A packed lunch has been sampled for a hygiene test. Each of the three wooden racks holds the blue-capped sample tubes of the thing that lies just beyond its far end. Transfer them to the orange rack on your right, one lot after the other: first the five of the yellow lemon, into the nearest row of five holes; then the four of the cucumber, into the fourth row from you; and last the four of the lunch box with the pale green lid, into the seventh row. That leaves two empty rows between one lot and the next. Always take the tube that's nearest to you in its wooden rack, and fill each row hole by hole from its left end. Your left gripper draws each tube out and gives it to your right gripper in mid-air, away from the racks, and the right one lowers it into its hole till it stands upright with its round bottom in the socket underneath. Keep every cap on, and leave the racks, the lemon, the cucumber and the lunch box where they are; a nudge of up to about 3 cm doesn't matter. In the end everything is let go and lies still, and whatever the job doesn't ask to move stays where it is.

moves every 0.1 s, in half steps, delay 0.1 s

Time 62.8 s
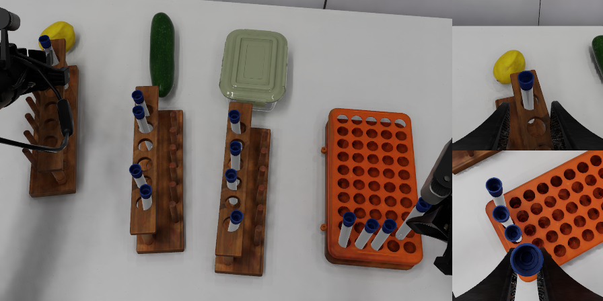C561 R559650313459587526556501583011 L430652377508559580599500490029

R495516492 L499488530510502501500
R495512492 L500484526510502501500
R495510492 L498484520510500499500
R497508492 L497482516510500501500
R497506490 L497480516510502501500
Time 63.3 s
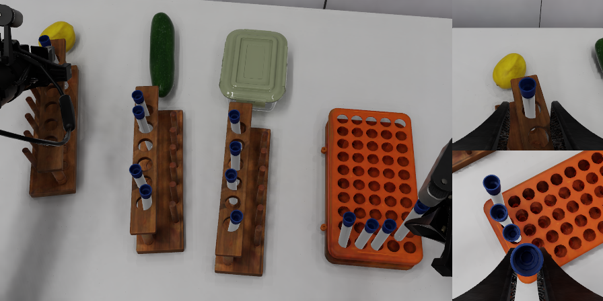C561 R559651313459587526556501583011 L430653379508559580599500490029

R495506490 L499480514510502501500
R495506490 L499480514510500501500
R497504492 L499484512508500501500
R497502494 L499490508
L500494504
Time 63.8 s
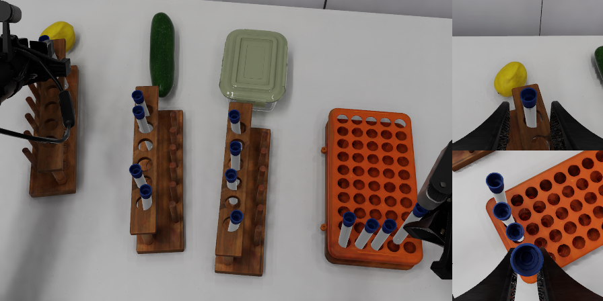C561 R558652312459588526556502583011 L430651381509556582599500489029

hold
hold
hold
R500502500 L498504504500498496500
R500504500 L499508510499496492500
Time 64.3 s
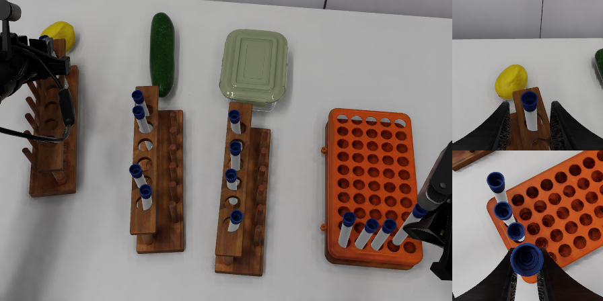C561 R558652312459588525556502583011 L430650381508556583599501490029

R502512500 L499512516499496490500
R502520500 L502514520499494490500
R500530500 L502514520499496492500
R500534502 L502512520
R502540502 L501508516
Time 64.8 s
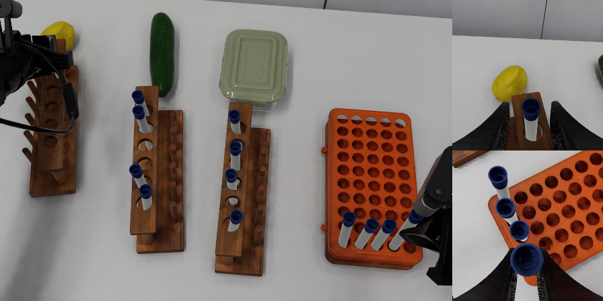C561 R558656311458587525555503583011 L430653385508556583600496493029

R502544502 L501506512
R500542502 L501504506500500500493
R500538502 L500502504500500500493
R502526504502500500508 L500500502500502500483
R502518502 L502500500500502500486
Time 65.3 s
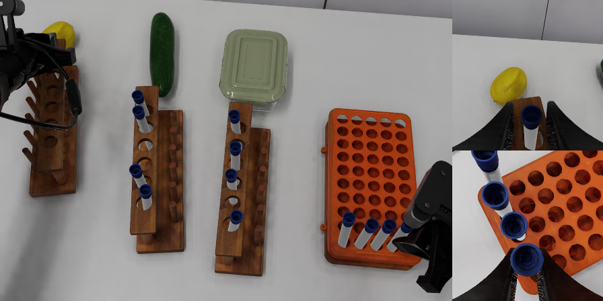C561 R558664312459587525555502583012 L430654386508556583600494493019

R502510502500500500514 L500500500500500500493
R502506500500500500508 L500500500500500500494
L500500500500500500494
hold
hold
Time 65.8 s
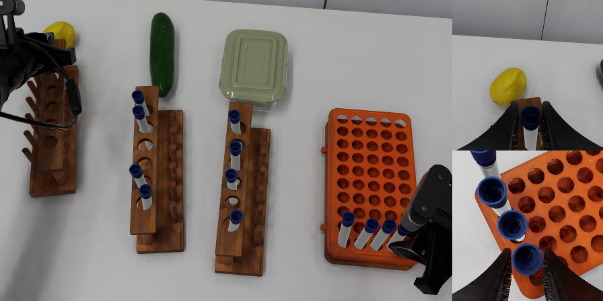C561 R558665312458587526555502584020 L430654387509556583600495493015

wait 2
R502500500498500500505 L500492500
R502498500498500500505 L500484500
R504490498 L500460500
R508480495 L500436500
R509466493 L500412500
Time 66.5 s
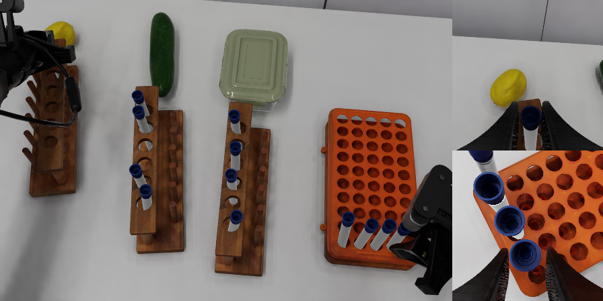C561 R559666311459588525556503583024 L430652387509556583600495493015

R509454493 L498404498
R508454495 L498418496
R504444496 L506418481502502500490
R501436494502496500500 L515412470506506501490
R495434492502492500500 L532422453502510502490
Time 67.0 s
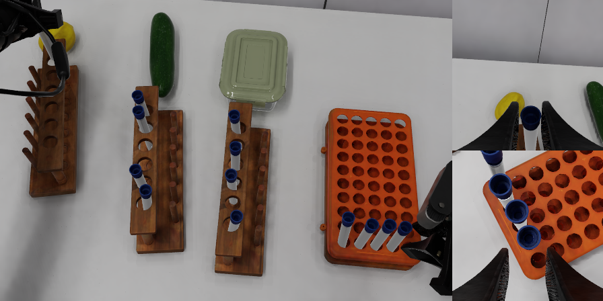C561 R560659310458588524555503583024 L430635387509554584600494493015

R489442491502490500500 L545438440498514502490
R485448491502490500500 L556456429492518503490
R490462495502492500500 L541478446490514503490
R486464495502492500500 L541486444490516501490
R480460496502490500500 L546488436488520501490
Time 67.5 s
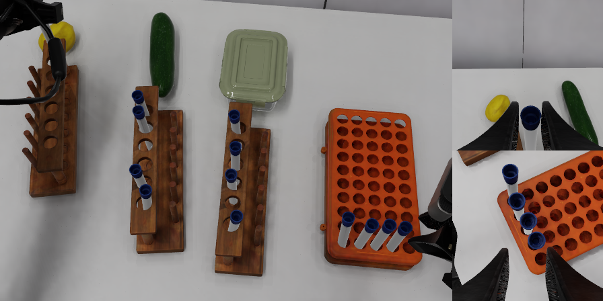C561 R559650309457587523552503585024 L437623378515554583599496485015

R475454494502490500500 L557484425488524503490
R482464496502492500500 L547488442490518503490
R479466494500492500500 L547490440492520503490
R475464492502490500500 L548492431490524503490
R469458491502488500500 L557490421490530505490
